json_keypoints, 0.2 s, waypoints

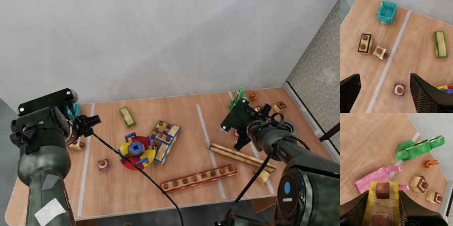R 312 -269 88, 60 -23 -77, 52 -62 59, 31. L 264 269 200, 48 21 -85, 40 -92 0, 62. Camera -31 33 657, 59 -6 -80, -10 -100 0
{"right": {"points": [240.3, -241.1, 180.3, 298.5, -253.2, 72.9, 325.2, -284.6, 103.1]}, "left": {"points": [206.8, 243.8, 302.1, 280.7, 231.3, 199.8, 247.7, 306.6, 199.8]}}

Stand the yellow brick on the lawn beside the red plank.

{"right": {"points": [215.3, -139.2, 209.4, 253.2, -164.9, 98.0, 271.5, -162.3, 105.5]}, "left": {"points": [206.2, 244.3, 301.9, 280.1, 232.1, 199.9, 248.3, 305.6, 199.5]}}
